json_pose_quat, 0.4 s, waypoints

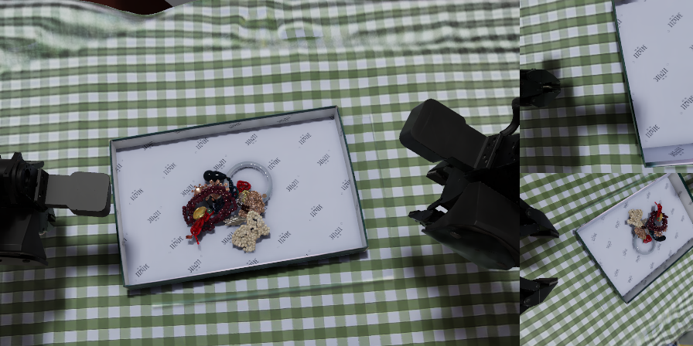R 349 -197 145, 17 30 -94, 87 -50 0, 50. L 379 321 28, 0 0 -100, -100 9 0, 3. Camera 158 27 904, 30 -2 -95, -6 -100 0
{"right": {"position": [0.349, -0.197, 0.145], "rotation": [0.087, -0.853, -0.492, -0.151], "gripper": 0.050}, "left": {"position": [0.379, 0.321, 0.028], "rotation": [0.000, -0.673, 0.740, -0.002], "gripper": 0.003}}

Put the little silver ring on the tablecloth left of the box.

{"left": {"position": [0.377, 0.323, 0.023], "rotation": [0.001, -0.674, 0.739, 0.000], "gripper": 0.021}}
